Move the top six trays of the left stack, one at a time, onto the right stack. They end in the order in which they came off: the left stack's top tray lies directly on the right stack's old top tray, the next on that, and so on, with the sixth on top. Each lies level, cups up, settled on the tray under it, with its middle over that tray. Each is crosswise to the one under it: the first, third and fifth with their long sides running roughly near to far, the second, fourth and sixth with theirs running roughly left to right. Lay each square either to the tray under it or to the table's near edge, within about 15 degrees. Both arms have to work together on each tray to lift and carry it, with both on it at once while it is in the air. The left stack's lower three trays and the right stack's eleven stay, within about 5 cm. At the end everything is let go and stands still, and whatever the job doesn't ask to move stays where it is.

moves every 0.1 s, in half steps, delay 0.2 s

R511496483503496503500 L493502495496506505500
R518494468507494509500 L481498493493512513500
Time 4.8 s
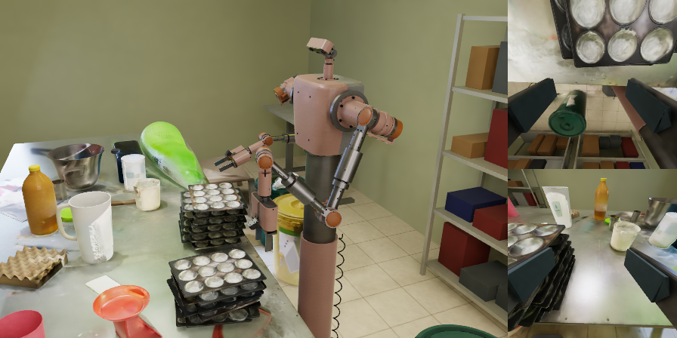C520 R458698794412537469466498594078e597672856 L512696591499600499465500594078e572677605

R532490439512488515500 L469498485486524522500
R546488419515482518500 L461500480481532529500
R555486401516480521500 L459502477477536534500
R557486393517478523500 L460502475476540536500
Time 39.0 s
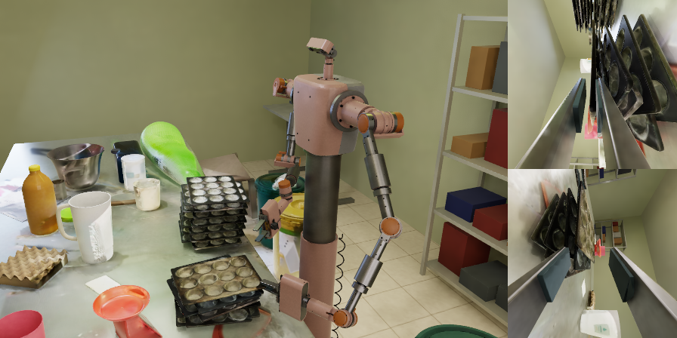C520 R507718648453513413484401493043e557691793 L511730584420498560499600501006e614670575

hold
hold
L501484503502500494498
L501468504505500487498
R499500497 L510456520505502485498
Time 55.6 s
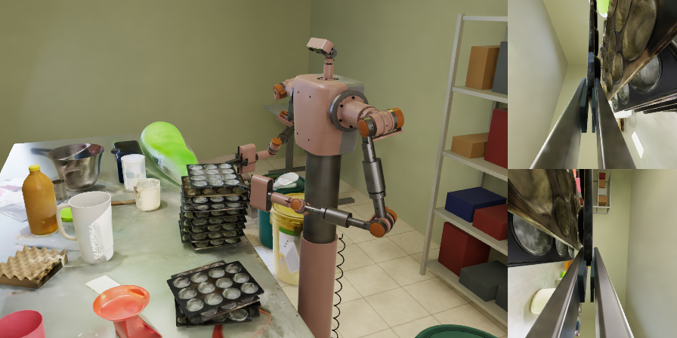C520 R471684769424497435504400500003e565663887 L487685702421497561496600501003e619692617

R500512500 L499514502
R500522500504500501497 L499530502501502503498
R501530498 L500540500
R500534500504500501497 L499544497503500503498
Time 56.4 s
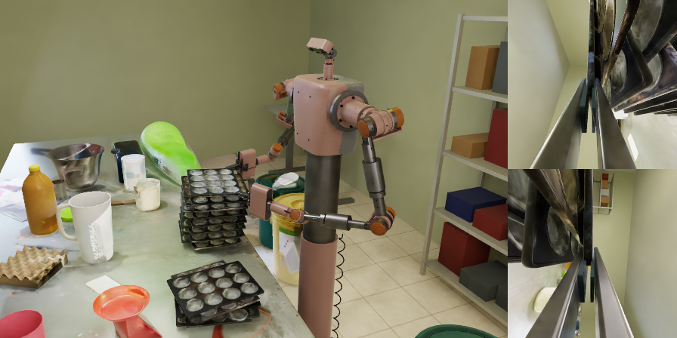C520 R471691769424498435506400497003e563664886 L487694702421494562495600504003e621693622

R500502500500500500513 L500504500498500499513
hold
hold
hold
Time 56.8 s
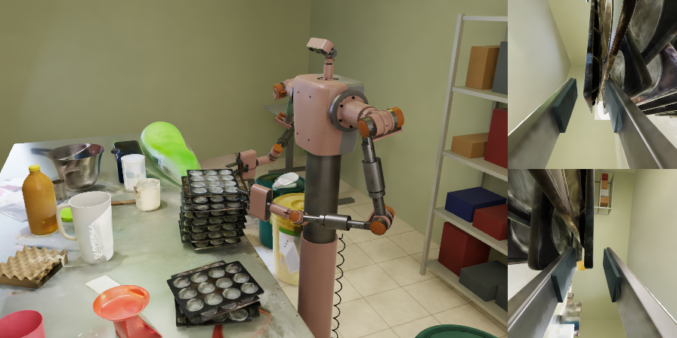C520 R471692768424498435506400497030e562664886 L487695703422492562494600504030e621693624

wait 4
R520500516 L521502484
R539500533 L539504469
R565502525 L543504458
R581502512503498499500 L535502451
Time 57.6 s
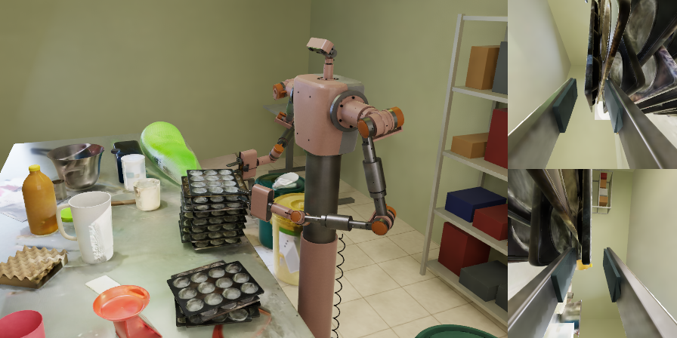C520 R473692770424497435506400498030e563663887 L489695701422492562494600504030e623693622

R610498489501494496504 L526500439500498500504
R629498472500492494500 L519498430
R620506439501490492507 L517506411499498497507
R603514414501490492505 L521514393497496497506
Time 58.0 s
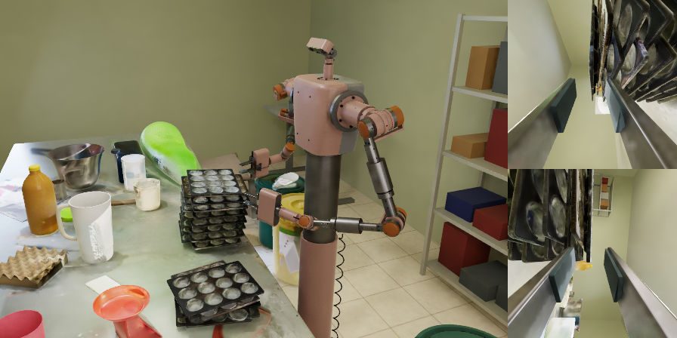C520 R488692772425498434506400496032e567657892 L495695692422492562493600504032e630691615

R573520390499490491507e559554430 L524526379496496499507
R553528377499488491506e553566413 L526534375498496499505
R539530374499488491507 L526536375497496497507
R534530370498490493505 L526538373497496497505
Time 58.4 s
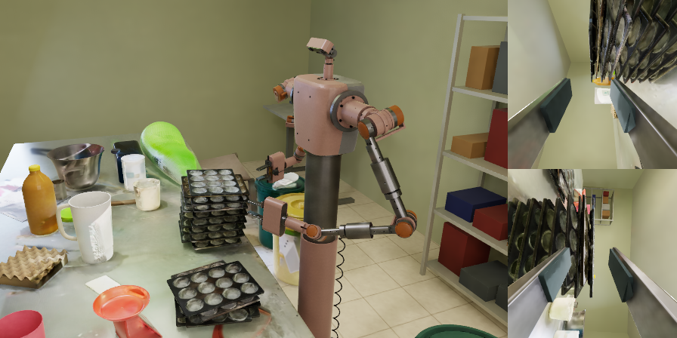C520 R511695753431503428501400495043e579663882 L500697669420493560494600503043e637684602

R531528371498490493507 L526536375497496497507
R532530369499490491505 L526540373497496497505
R522530368499490491507 L526538375497496497507
R512530366499488491505 L525538377499496497505
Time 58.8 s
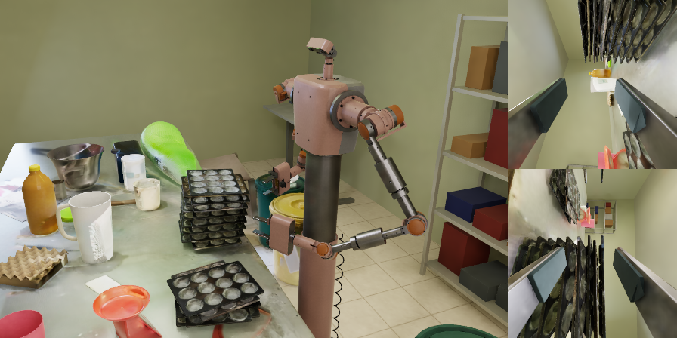C520 R518702727437507422496400495053e586676861 L505705644419496558496600501053e642678592

R490528373498490493505e498538382 L522536391499496497506
R472526375498492493500e488534379 L520536397
R456524380499492496505 L517532406496498499505
R448524384498494493500 L515532410496496499500
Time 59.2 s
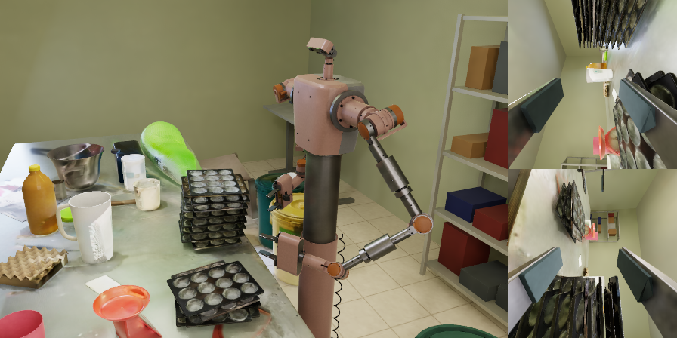C520 R520709700445510417491401494062e589684837 L511713620417498556498600501063e643672585

R443524386500494494505 L516530414499496497505
R444522384499492496500 L518530415
R443522386499494496505e428512393 L517530417
R445524387499494496500 L515530416499496497500
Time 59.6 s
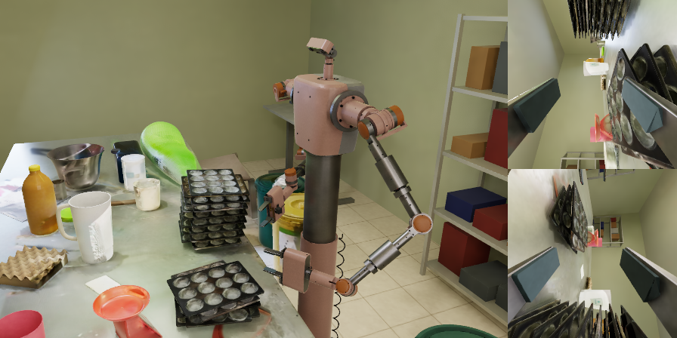C520 R510714676450512414488401493069e585687812 L514719603416499555499600500070e640670580

R459518407501494498500 L512524432499496497505
R469510427501494498500 L508518448498498499505
R484506462 L504508472
R494500487e471504498 L501504490
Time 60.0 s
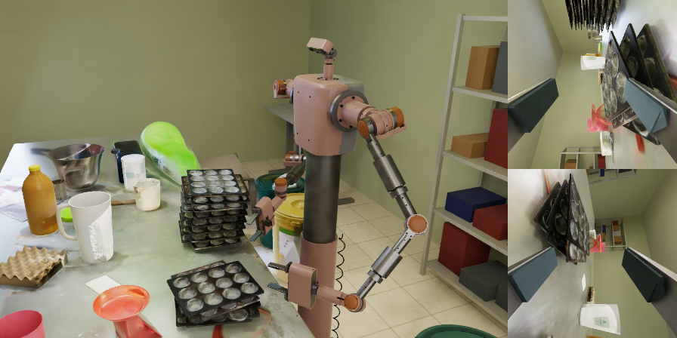C520 R500719657453514413485401492073e569689795 L517724588415501553500600499074e636669577

Re482506508 L500500500
Re485506507
Re485504507
Re485504507
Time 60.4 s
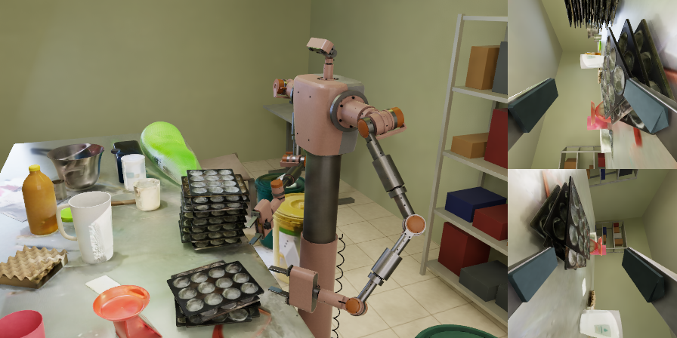C520 R500720653455514412485402492073e566689792 L518725585415501553500600499075e634669577

Re485504507
Re485504507
R501506498500500500495e471508511 L497522501502500501483
R499512496500500500495e457510514 L497542501502500501483
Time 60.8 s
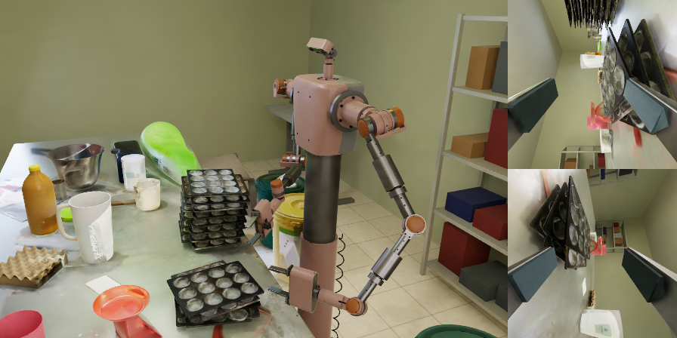C520 R499720653455514412484402492073e565689792 L518725585415501553500600499075e633670577

R500516494501502498486 L492562504504498499468
R501520490503502503487 L489572507504498499472
R506518489503500503486 L476550513504498499485
R503516492503498503490e481500493 L465524519502498501492
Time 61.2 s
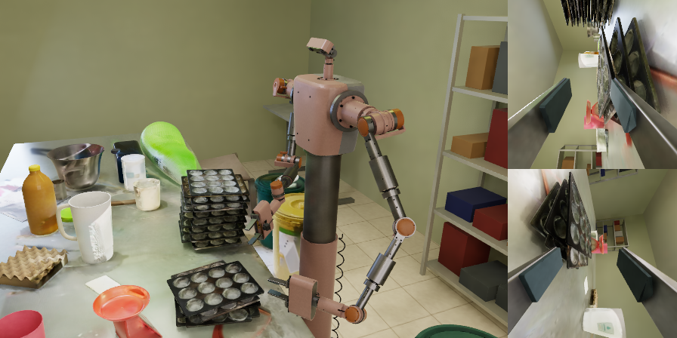C520 R499722652453515413483402493060e558691794 L517734585415499552500600501039e626674580

R500514494502500501490 L465506521
R500512494502500501492 L470502519
R501506496 L483498511500500500471
L494498504500500500471
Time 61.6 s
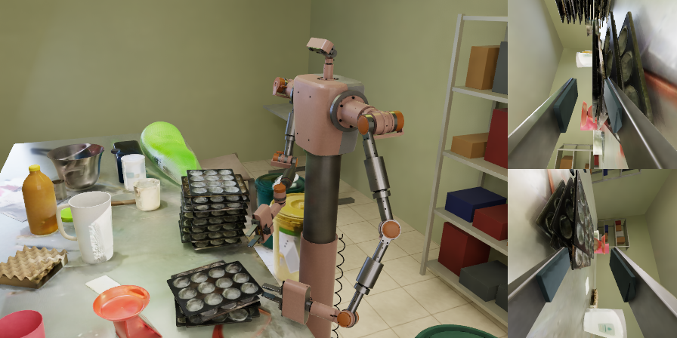C520 R499725651453516413484402491043e553691793 L512739588414499551499600502029e617677584

L499500502500500500491
hold
hold
hold
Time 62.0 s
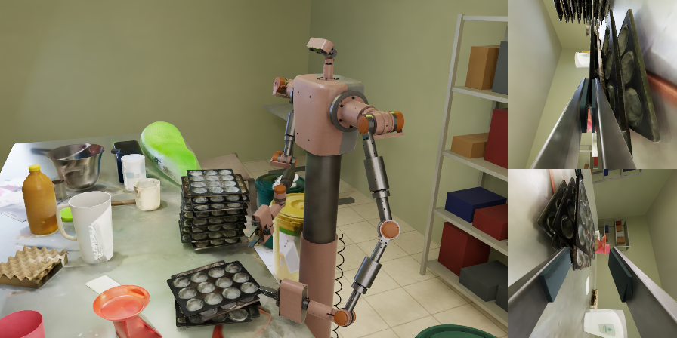C520 R499726651453516413484402490042e553691793 L510739589414499552500600502003e617677584

L500486500504500495498
L499472502506500489498
L506462513507502486498
R499500497 L512458521508502484498
R498502495e482500498 L521462537507502487498
R496502492e478500496 L529470551506500489498
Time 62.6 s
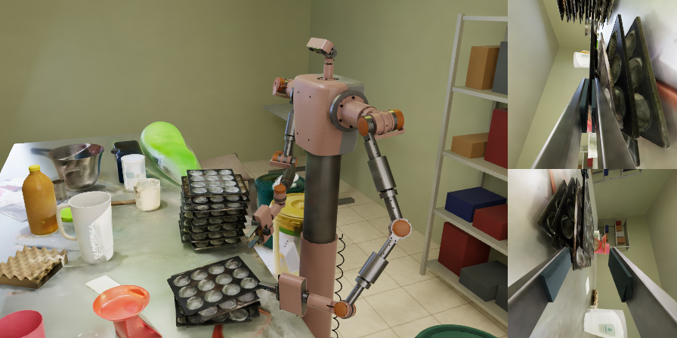C520 R499726651453516413484402490042e552691792 L510734592415504552508600506003e626674581

R488504479 L524480540505500493498
R481506465 L514488526
R480504461 L506496508
R484502462 L501498503
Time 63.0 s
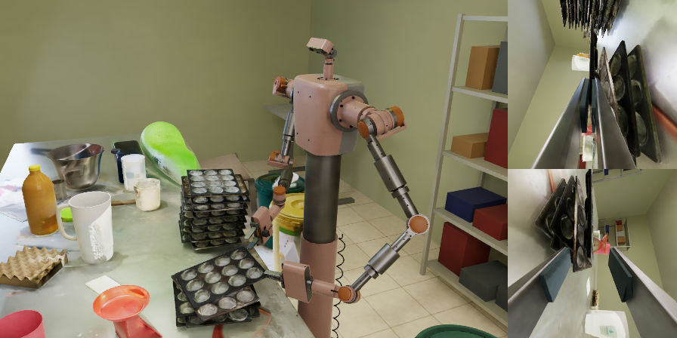C520 R498727649453517413483402490042e549690791 L514729600415508553514599509003e638670579

R488502479501500503460
R496500492501500503460
R501500498500500500478
hold
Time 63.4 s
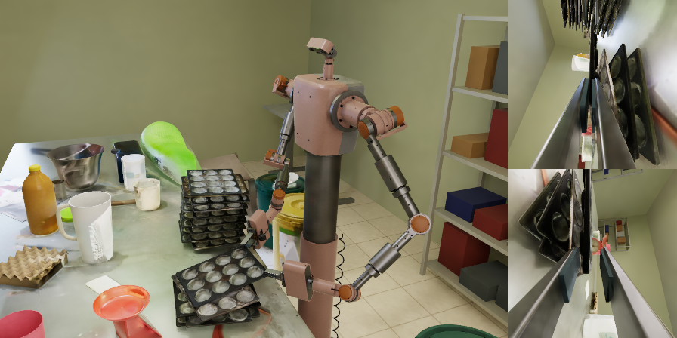C520 R494727642453516413484402490012e543688784 L515729601415508553515598510003e639670579

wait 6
R499482502 L499480502
R499462502499500502498 L501462503
R501450522499502504498 L502448518499502504498
R502444537 L501440532498502506498
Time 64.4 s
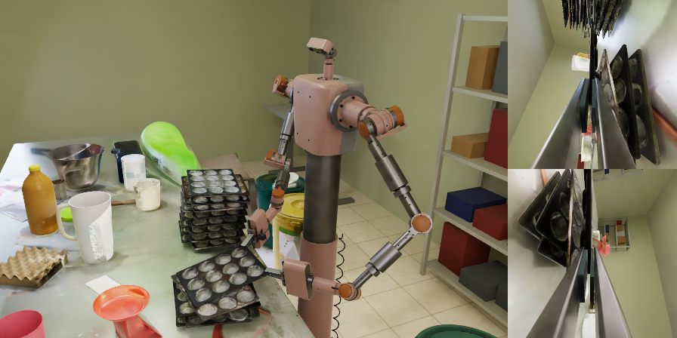C520 R494727642453517413484402490003e544688784 L515728601415508552516598510003e640669579

R501438562497506501498e519522573 L503436556499504504498
R503430582496506501498e460530605 L503430575498506506498
R514430586497502503498 L502426584498506506498
R512430585498504506498 L504426584498506506498
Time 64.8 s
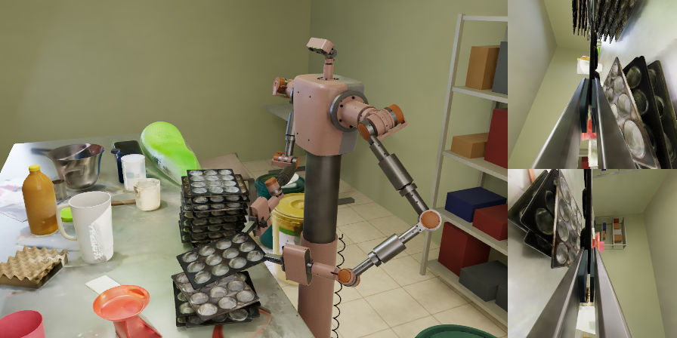C520 R495713651450514415487401491003e553691793 L515714609416507554513599509003e647665577

R509434586499504504498 L504428582498506506498
R508432586501504504498 L503430582501506504498
R510428584499504504498 L504428584501506504498
R510428584498504506498 L502426584498504506498
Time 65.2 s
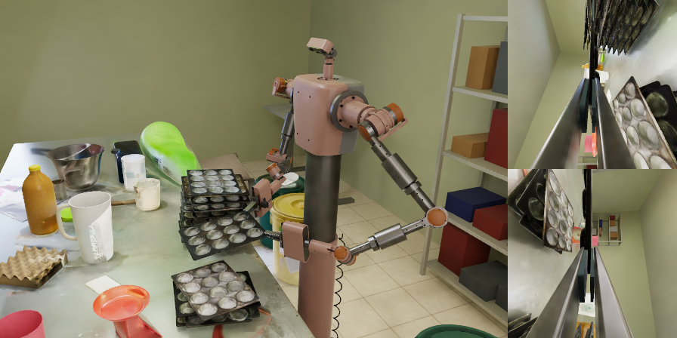C520 R496698668447512416490401492003e547694812 L515700625418504556510599508003e652663578

R508434590498504506498 L500432589498506506498
R505440593498506506498e523494578 L497436592500506506498
R499452604498506506498e532488588 L489450602499508508498
R492460616500506506498 L483460613499508508498
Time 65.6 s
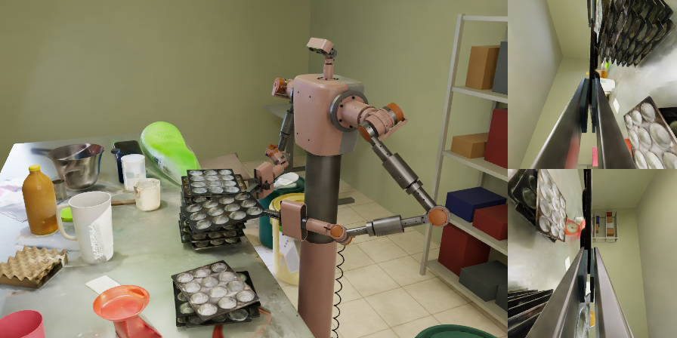C520 R498685686444509418492400494003e547694829 L515686642420502559507600506003e652664579

R485476624499508508498 L476476621499508508498
R483486632499508508498e557458620 L469484629499508510498
R481498636499508508498 L465492634499510508498
R479500635499508508498 L463494633499510508498
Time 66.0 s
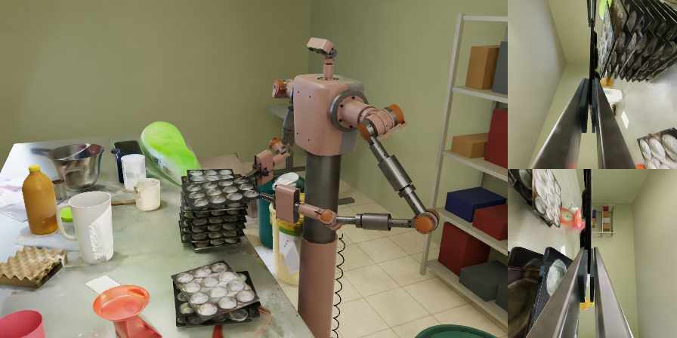C520 R496678710439506421497400495003e554689849 L511680665423499563503600505003e644673585

R479504635501508509498 L464496631499510508498
R480504633501508509498 L464498631501508509498
R481508625504508508498 L466502624501508509498e437544588
R484512615502508505498 L470506614500508506498
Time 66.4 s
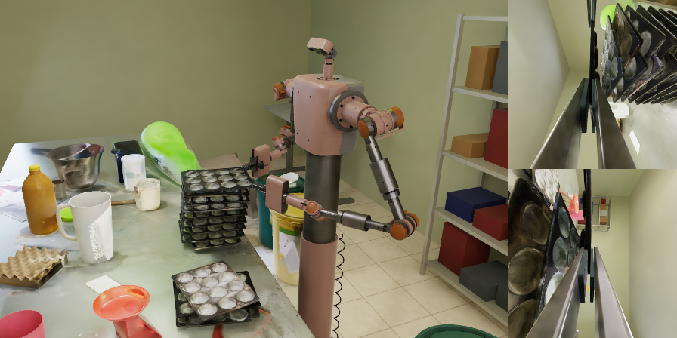C520 R491677737435501424503400497003e573676867 L503680692427495568497600504003e629684597

R486514593502508505498e669450397 L477508589498506506498
R486512580499510504498 L483504570501506504498
R495506538 L491502537
R498502512e502496505 L498498512
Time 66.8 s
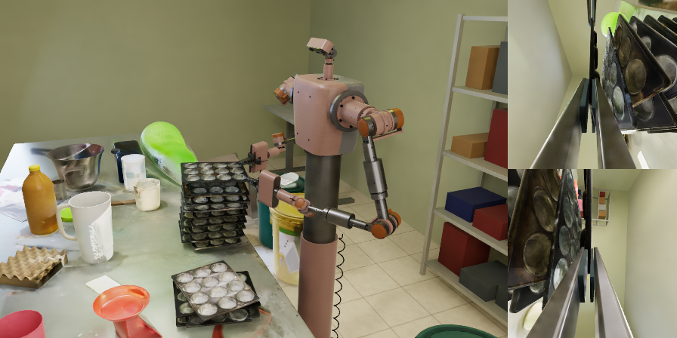C520 R488679758431498427507400496003e606664857 L498681712430493572494600504003e618691611

Re493500513
hold
hold
hold
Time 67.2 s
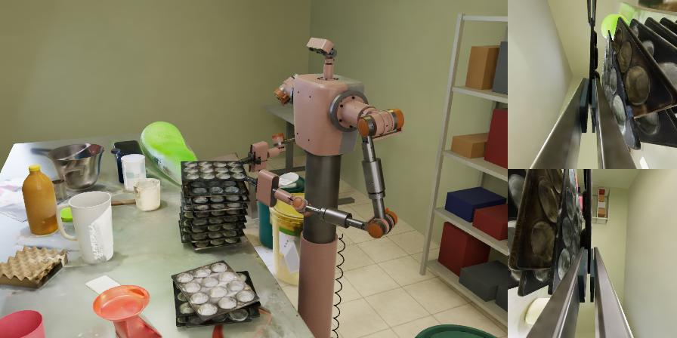C520 R488680761430498428507400496003e609663856 L497682715431492572493600504003e616692614

R500514500e499504496 L499512502497500501498
R500528500498498499498e503508480 L500524500
R500538500 L502532501496498501498
R498542499496500499498 L500534500
R498534499 L500528500496500501498
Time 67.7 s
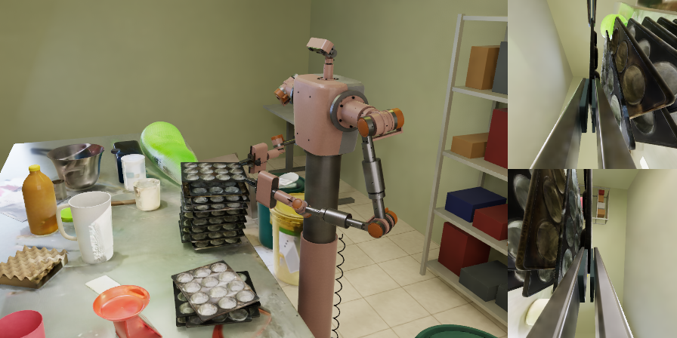C520 R488683761431497428507400497003e609664854 L497685715431493572493600503003e617692615

R499528502496500499498 L500522500
R499516502497500501528 L500512500497500501528
R500506500500500500528 L499504502497500501528
R500502500500500500514 L500500500498500499514
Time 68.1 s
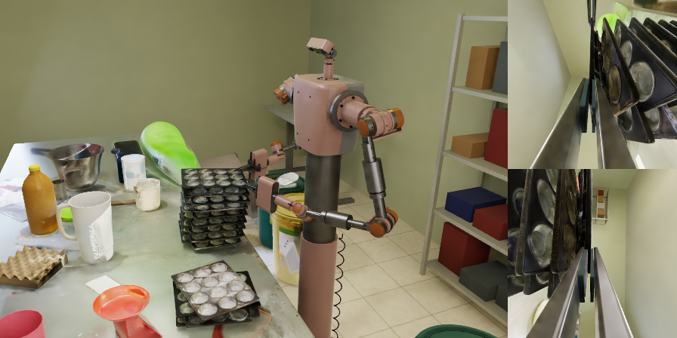C520 R488689761431496428507400500009e610665849 L497690715431494572493600501009e618692617

hold
hold
hold
hold
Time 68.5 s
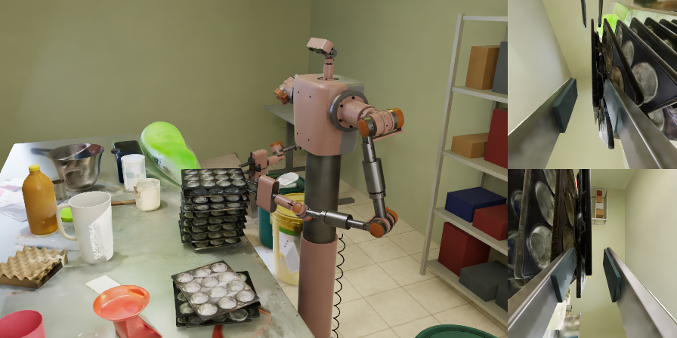C520 R488689760431495427507400501030e610665848 L497689715431494572492600500030e619692616

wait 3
R517500519 L517502483
R534502536 L534504465
R550510514501500496500 L535506449501498498500
R559514483502500494500 L529504442
R572518436503498491509 L517500434500496500500
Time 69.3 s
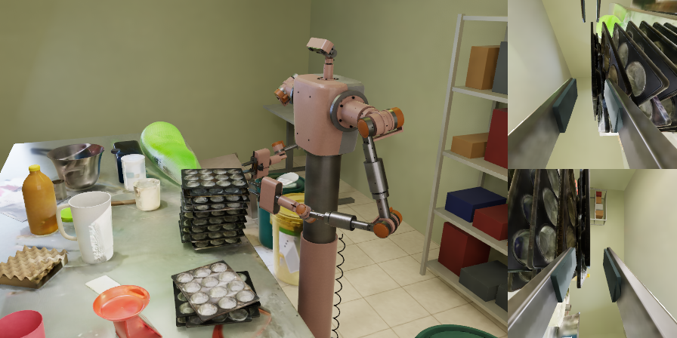C520 R492689764432495427507400500030e614662847 L501690711431495572492600500030e623691613

R577522402502498488509 L509500427500494500500
R569522385501498490509 L507510403501492498508
R556526384502498488506e510504459 L508522382499490497508
R529526400501498490505e489522477 L507532373499488497507
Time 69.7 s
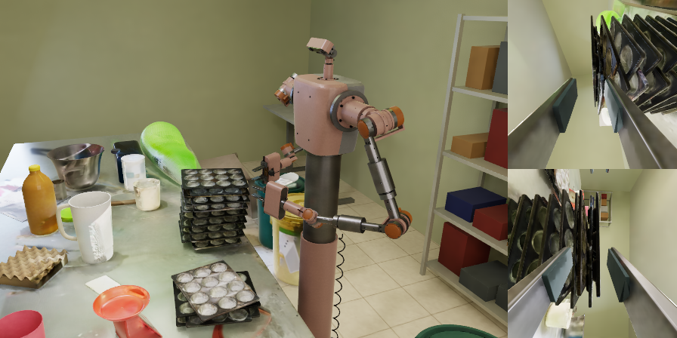C520 R506693750432501427502400497041e622657840 L505690697429495570492600499033e631688606

R511522415500498494500 L509538369501488498505
R498522423502498494505 L510540365501488496507
R495522426502498494500e466542482 L508544365499488496506
R495520426501498496500 L508544365499488497506
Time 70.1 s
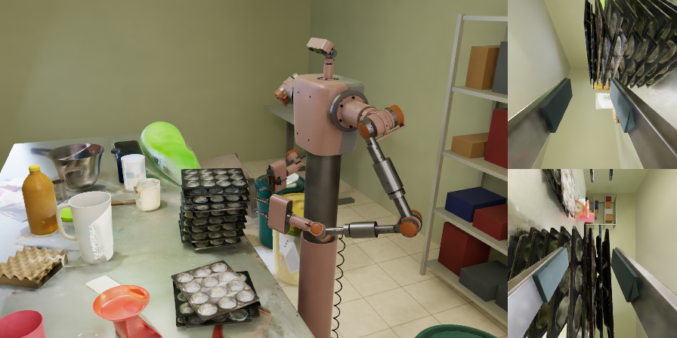C520 R512699731433507426495400495049e621660833 L506696671424495564494600500044e640682599

R497522427502498494500 L510544365499488497505
R493522423502498494506 L509544367499490497507
R490522422501498496506 L507544367499490497505
R478526413501498496506 L507544367499488497506
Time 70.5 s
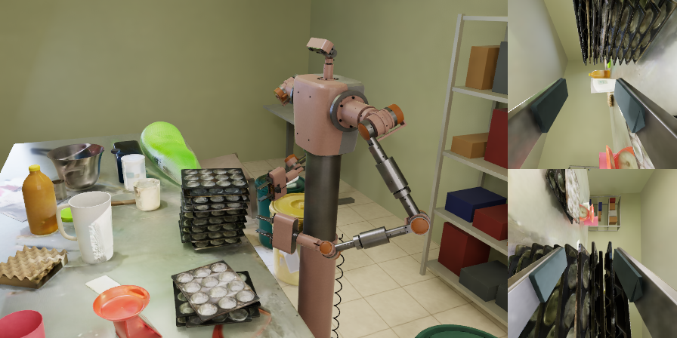C520 R510704717434511426491401493053e614669827 L508704644419497558496600500054e645678594

R468530406502498494500e421562459 L509544369499488497505
R457530395502498494505e402566454 L509544374499488496506
R450530391502498494500 L508544377499490497500
R442530388500498494506 L508542384501490498505
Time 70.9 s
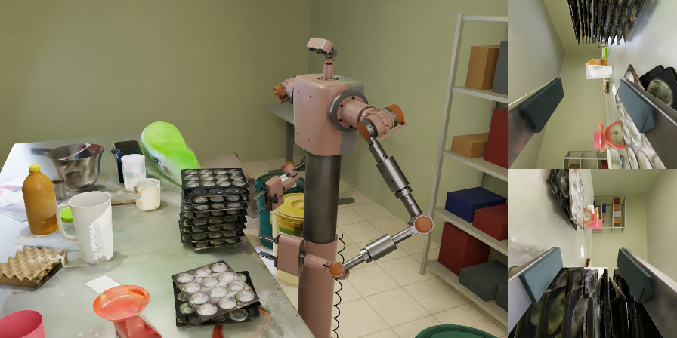C520 R506710702435514425488401492061e604677820 L510712621415498553497600499062e646675590

R441530387502498494505 L505542385501490498500
R441532392502498494505 L505540391499490497505
R442530390502498494500 L506540389499490497500
R453524411 L505532410501492498500
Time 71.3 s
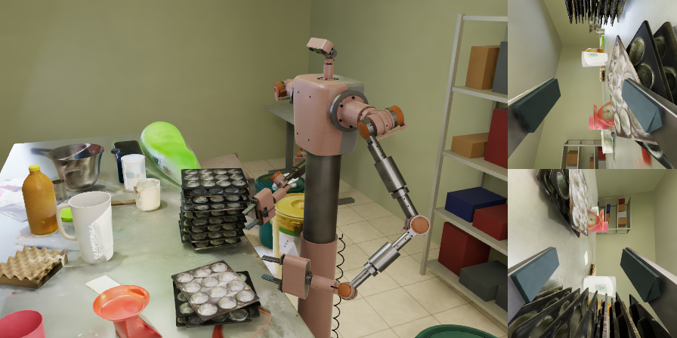C520 R494718677437519425483402489071e583687803 L512722595411500546500600500071e640674585

R465516432501500496500 L503524431
R481508465 L500512464
R494498487504498506500 L498504489
hold
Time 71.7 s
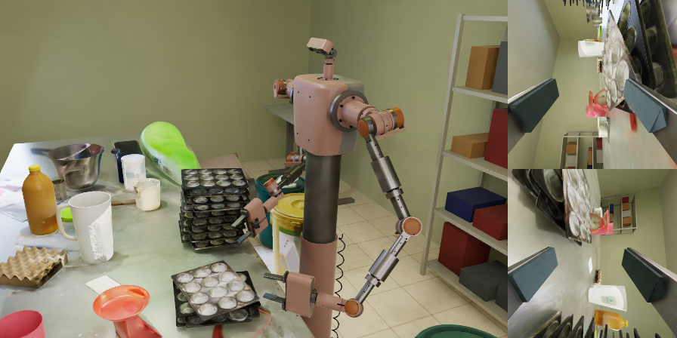C520 R485723661438523425478403489073e570687788 L513728578409501542501600499073e633674582

hold
hold
hold
R504510499500500500490 L500518500500498500484
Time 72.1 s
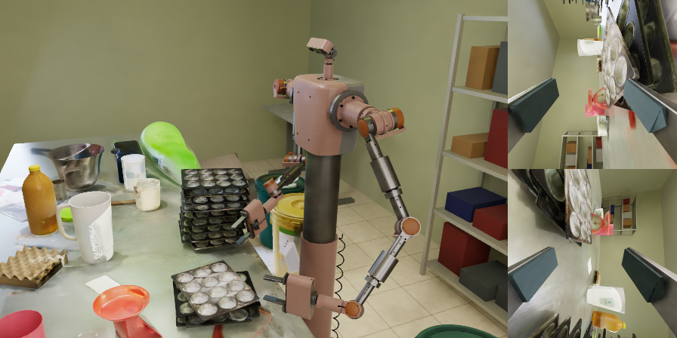C520 R485723660438523425479403488073e567688788 L513728577409501542501600499073e631674582

R509518499500502500490 L498538499500498500484
R511524500503502503482e466512513 L496548501502498501474
R513524498505500504485e455514518 L491548501502500501478
R509520499503500503487 L489540502502500501482
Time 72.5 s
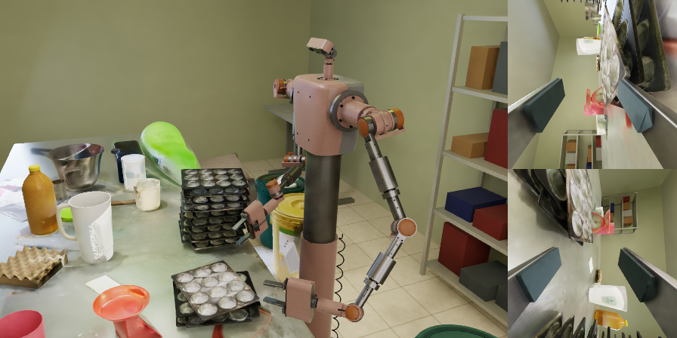C520 R485725660437523426477403490064e567688788 L513731576409501541500600499059e629675583

R507516498502500501491 L488530504500500500488
R504508499 L492514504500500500495
Re488504504 L497504501
Re487504506
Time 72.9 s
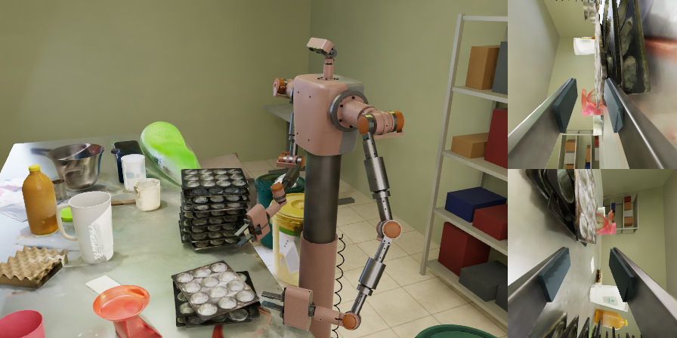C520 R488729660437523426478403488043e561689790 L511740577409500541500600500029e618678585

hold
hold
hold
L500500500500500500507
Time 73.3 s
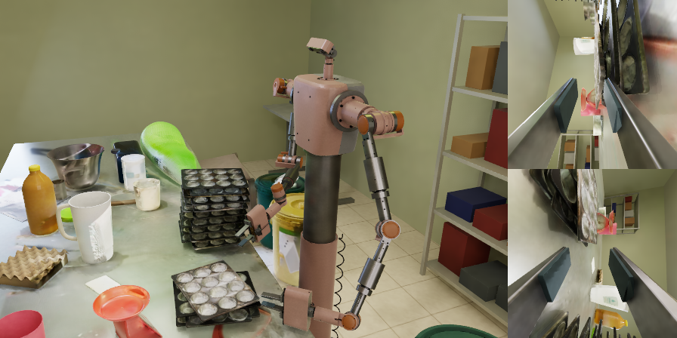C520 R488730660437524426478403487042e559690791 L511740577409500541500600500029e617678585

L500500500500500500507
hold
hold
hold
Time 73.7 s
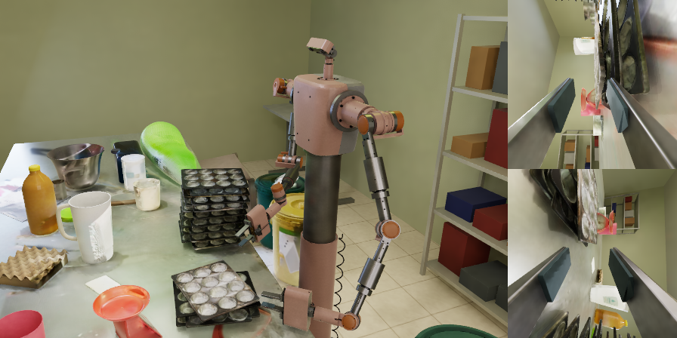C520 R488730660437524426478403487042e559690791 L511740577409500541500600500035e617678585

hold
L492500504
L485500507
L480500510
Re471506509 L478500509
Re466506511 L478498509
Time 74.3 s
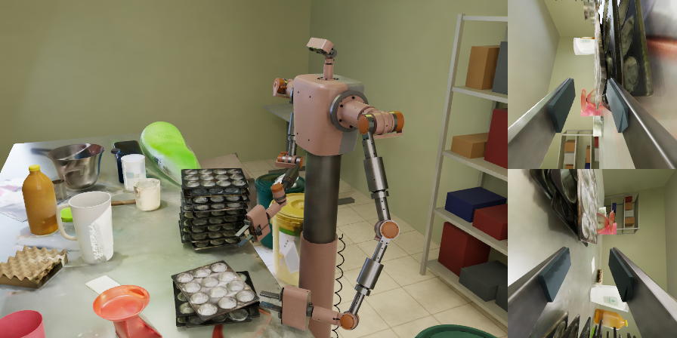C520 R488730660437524426478403487042e559690791 L509740578409500541500600500035e616679586

L477498511
L480500510
L480500510
Re474504508 L488500504
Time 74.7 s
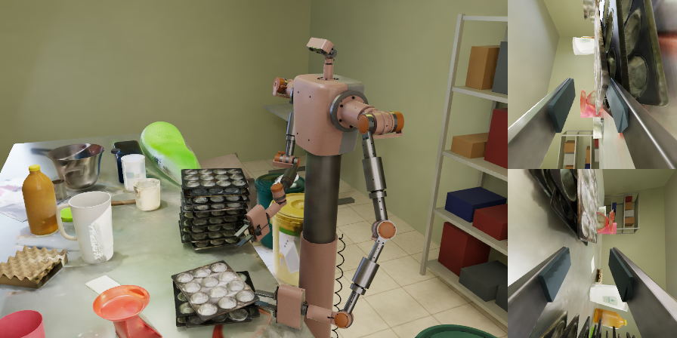C520 R487730660436524427479403487042e556691792 L505740580409500541500600500035e614679587

Re476504506
hold
hold
hold
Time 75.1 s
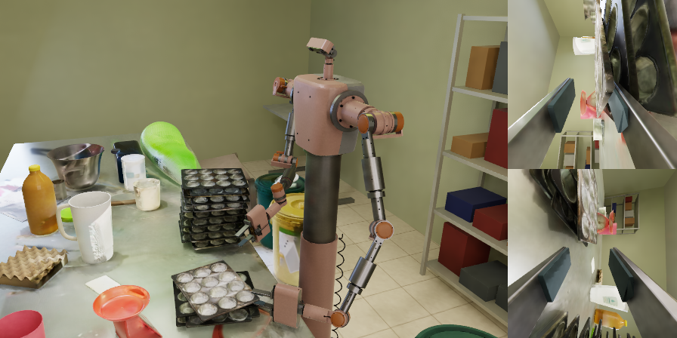C520 R488730660437524426479403487042e554691792 L503740581409499541500600500035e612679587

L500500500501500496481
L500500500505500493481
L498500499505500491477
L499498497506500489482
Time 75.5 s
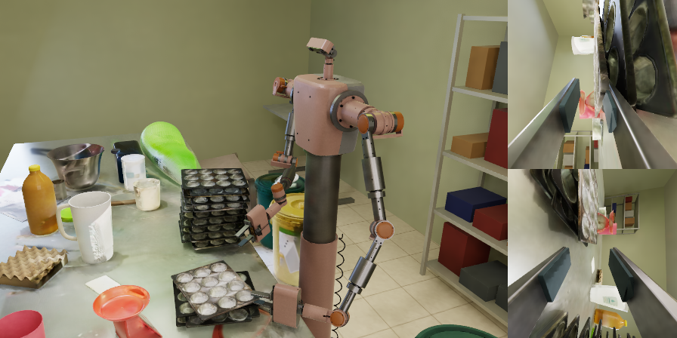C520 R488730660437524426479403487042e553691793 L502741581409501541501600500021e613679587

Re484502503 L501498498502500494500
Re484502503
R496500494 L501490503505500493500
R493500491 L501478503508500488498
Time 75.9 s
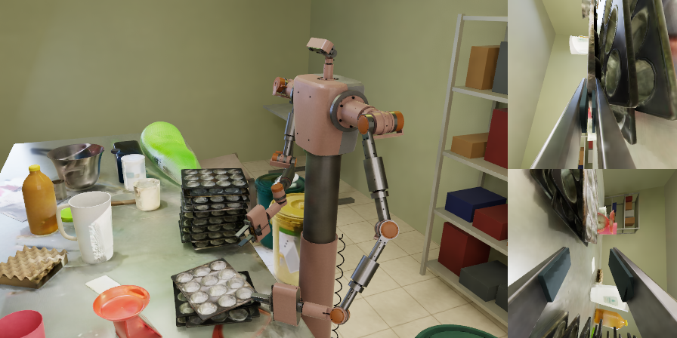C520 R488730660437524427478403487042e552691793 L502740581409504541506600503003e616678585

R490498488 L514472515507500486498
R490500488 L524470528508500484498
R491502490 L538476543507502487498
R492502493 L544482550505502493498
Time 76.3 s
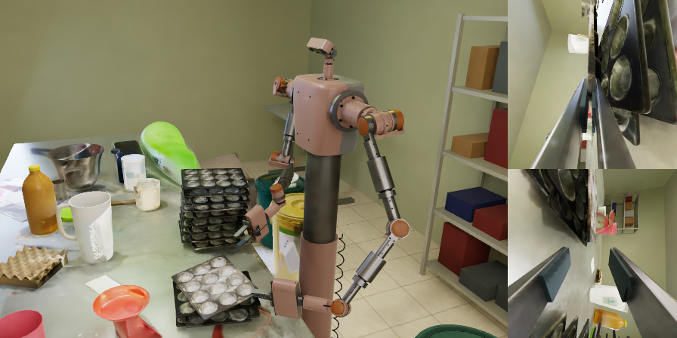C520 R486730659436524427479403487042e550691791 L503736583409510540514599509003e626676583

R483506481 L535490538504500495498
R474510472 L522492527
R469508468 L510494512
R471508468 L503498503
